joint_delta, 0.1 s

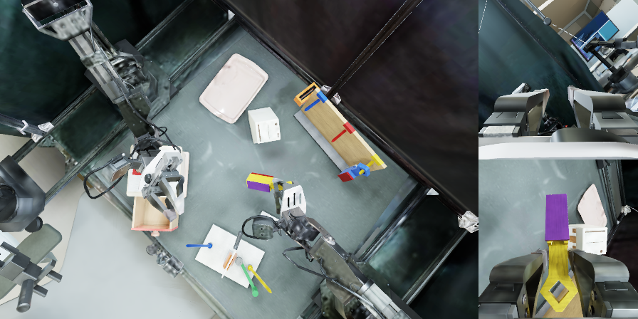R joints -5 -12 42 -29 17 -38, 66 -66 158, 20 68 -71, 45 58 68, 22. L joints -17 -8 53 4 -63 43, -140 57 318, -35 -88 31, -73 5 -68, 24. Camera -29 -15 885, 11 10 -99, 69 -72 0

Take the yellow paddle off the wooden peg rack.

R498508512537396550478 L500500500500500500501
